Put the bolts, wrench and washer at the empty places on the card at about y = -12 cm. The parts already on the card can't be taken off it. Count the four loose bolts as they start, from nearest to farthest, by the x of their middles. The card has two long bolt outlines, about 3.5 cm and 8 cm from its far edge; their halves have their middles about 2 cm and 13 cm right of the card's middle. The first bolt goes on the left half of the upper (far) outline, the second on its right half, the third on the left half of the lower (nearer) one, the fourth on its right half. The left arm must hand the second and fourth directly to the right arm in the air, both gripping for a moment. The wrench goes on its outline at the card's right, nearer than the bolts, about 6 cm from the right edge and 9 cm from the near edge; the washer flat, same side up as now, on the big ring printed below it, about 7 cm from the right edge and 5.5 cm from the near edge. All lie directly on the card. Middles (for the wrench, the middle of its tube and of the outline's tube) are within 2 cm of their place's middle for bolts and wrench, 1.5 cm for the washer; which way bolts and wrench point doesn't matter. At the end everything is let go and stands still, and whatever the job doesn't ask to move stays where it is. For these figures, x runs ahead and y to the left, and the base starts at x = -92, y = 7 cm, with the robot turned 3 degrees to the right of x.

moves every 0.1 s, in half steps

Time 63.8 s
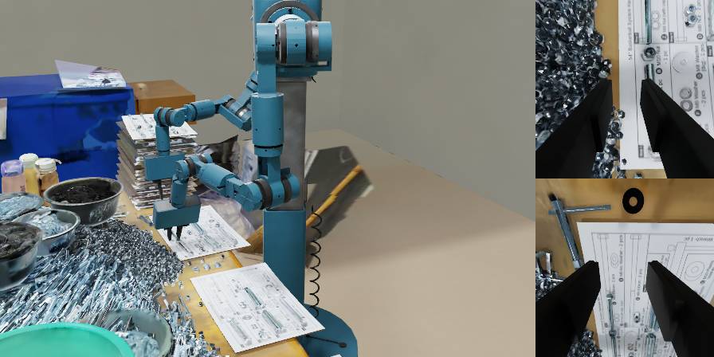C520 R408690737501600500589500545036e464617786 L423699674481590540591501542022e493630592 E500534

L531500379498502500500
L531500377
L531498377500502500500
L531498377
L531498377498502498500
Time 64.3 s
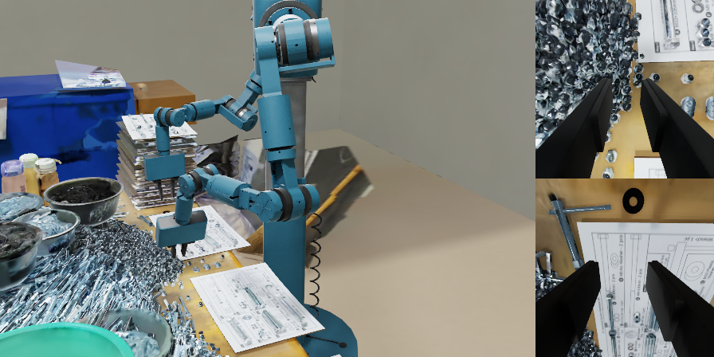C520 R408690737501600500589500545036e464617786 L432698639482589541592500540022e505623561 E500534

L533498375
L531498375498502500500
L531500377498504500500
L531498377
L531498377498502500500
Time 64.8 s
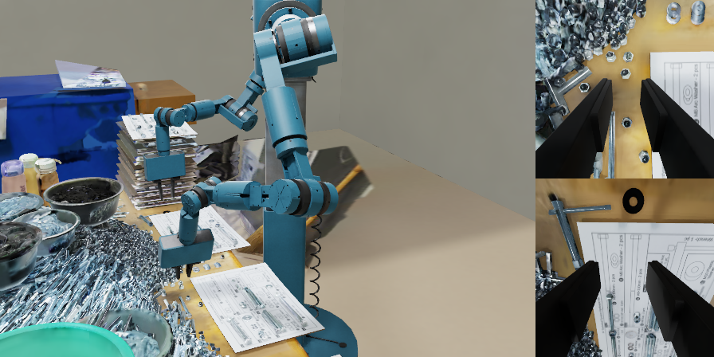C520 R408690737501600500589500545036e464617786 L440698606483589541593500538022e512607535 E500534

L533500381
L528510397e500422432
L522518414498502498500e489436452
L513526446
L505532476
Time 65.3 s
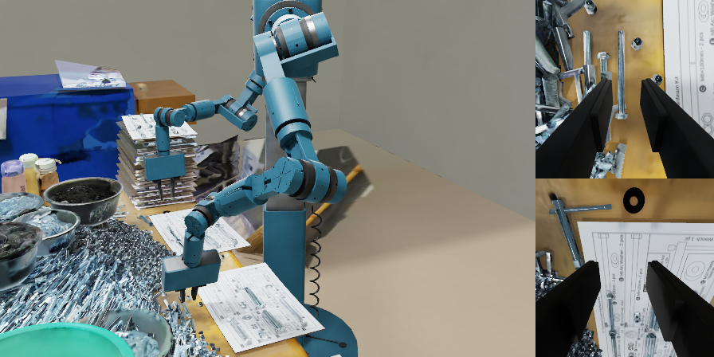C520 R408690737501600500589500545036e464617786 L446702584484590541593500536022e513592521 E500534

L502524494
L500516500
L500508500
hold
hold
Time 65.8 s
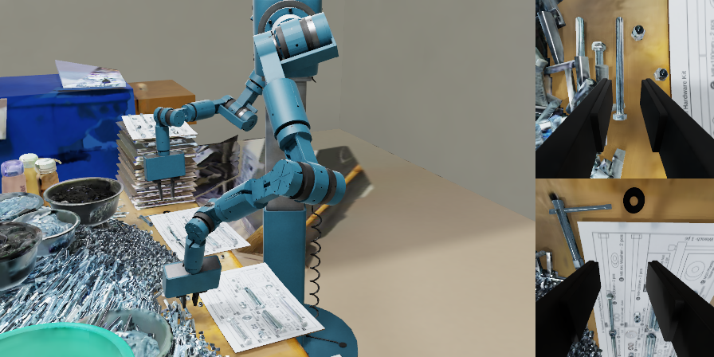C520 R408690737501600500589500545036e464617786 L447705584484590541593500537022e513594522 E500534

hold
L498506506
L496510510
L496512510
L498516508502500502500
L500514506
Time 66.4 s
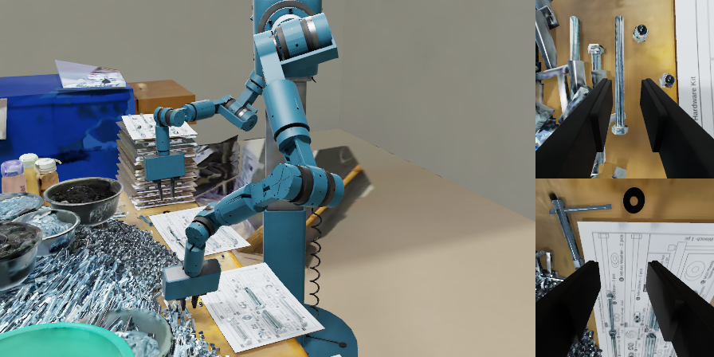C520 R408690737501600500589500545036e464617786 L446709586483590541593501537022e512597525 E500534

L500514502
L500512500
L500508500
L500502500500500500478
L498498500500500500478
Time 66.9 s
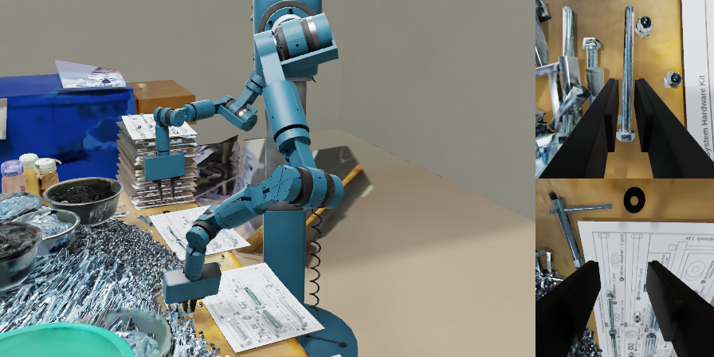C520 R408690737501600500589500545036e464617786 L446711586483589541593501537012e512598526 E500534

L500500500500500500489
L500500502500500500489
L500500500500500500489
L500480500
L500460500
L500456498
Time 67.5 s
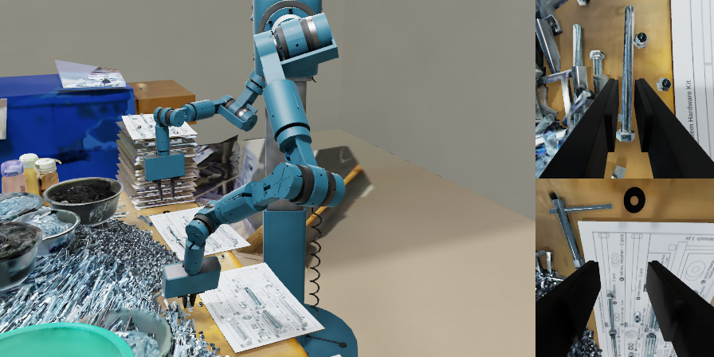C520 R408690737501600500589500545036e464617786 L446706586483589542593501536012e513596524 E500534

L500456498
L500474500
L500494500
hold
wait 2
R502500494 L498488514
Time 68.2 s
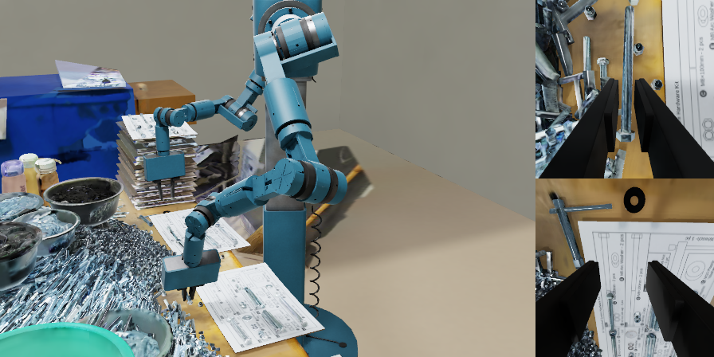C520 R408690737501600500589500545036e464617785 L446701586483590541593501536012e513594523 E500534

R504502490 L495476528
R506504482 L488470560
R509504474 L484466588
R513506466 L481478610502498500490
R517508458e494492482 L479490619502496500490
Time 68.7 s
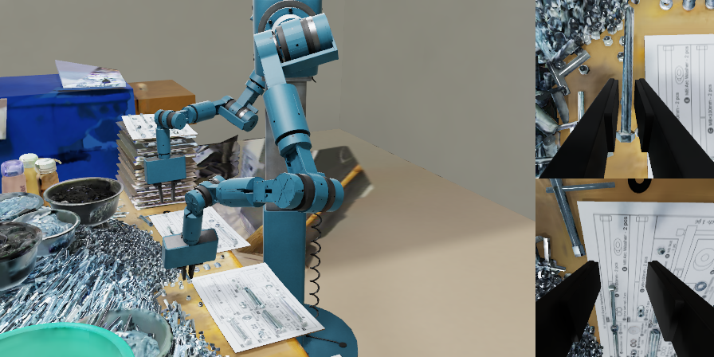C520 R409691731500600500589500545036e464617782 L443695603484590540593500537012e514603531 E500534

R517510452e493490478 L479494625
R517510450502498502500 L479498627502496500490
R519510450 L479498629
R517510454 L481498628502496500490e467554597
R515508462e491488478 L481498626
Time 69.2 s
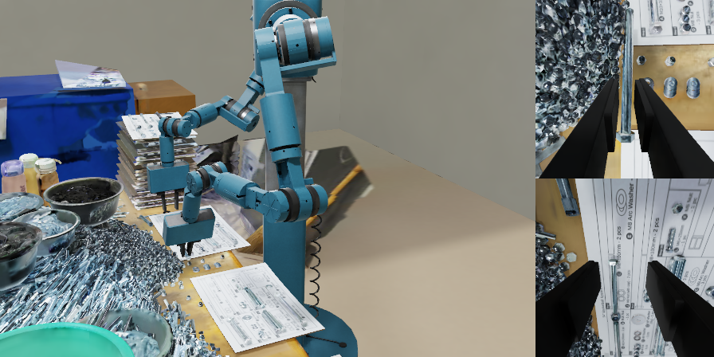C520 R414694718500600500589500545036e465615774 L438695637482590540591500541012e508622557 E500534

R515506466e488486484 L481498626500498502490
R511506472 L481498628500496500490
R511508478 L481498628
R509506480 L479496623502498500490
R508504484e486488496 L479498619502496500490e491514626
